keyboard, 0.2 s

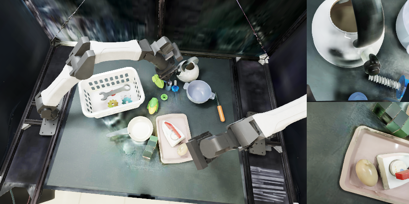R 207 742 134, -43 90 -4, -39 -14 91, 50. L 79 805 509, 59 81 4, 24 -13 -96, 41. Camera 832, 2 91 41, 100 -2 0

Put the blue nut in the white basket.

L> f5 w1 x1
